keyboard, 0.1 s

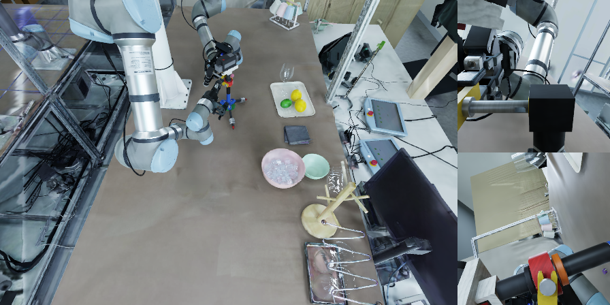R -41 789 1004, 38 0 93, -32 94 13, 18. L -113 817 1073, -48 31 -82, -86 -34 37, 26. Camera 1009, 0 82 58, 100 0 0

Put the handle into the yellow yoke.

R> x18 L> d3 f1 s1 x26
